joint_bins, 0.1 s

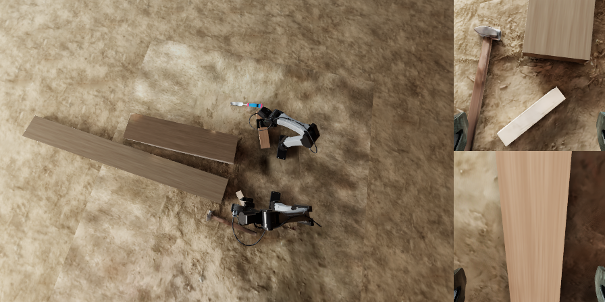R joints -28 73 53 -62 6 44, 192 -350 121, 6 -15 -99, -95 -31 -1, 98. L joints 13 76 97 -82 6 10, 277 277 323, 48 1 -88, 2 -100 0, 98. Camera 379 164 1339, 4 -20 -98, -98 -21 0

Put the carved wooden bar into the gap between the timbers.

131 129 119 138 132 130 255 128 128 128 128 128 128 255
